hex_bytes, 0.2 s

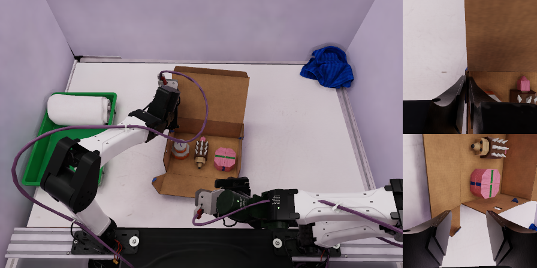R 77 818 310, -46 65 60, 7 -65 76, 49. L -108 835 570, 9 66 75, 99 -1 -12, 5. Camera 943, 0 85 52, 100 0 0

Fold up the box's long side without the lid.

7EE77B8118068087EB774800800800800800800FFF
